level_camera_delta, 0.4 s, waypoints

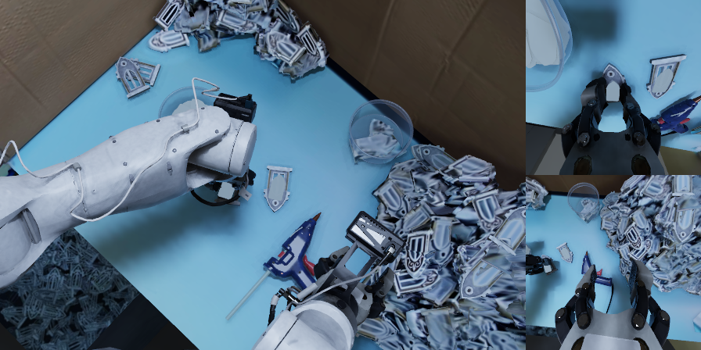R 145 851 133, 44 70 56, 79 0 -61, 59. L -59 1002 312, 3 99 10, 96 0 -27, 22. Camera 1022, 0 95 30, 100 0 0

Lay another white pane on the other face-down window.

R500500500500500500501 L501499501501499499492
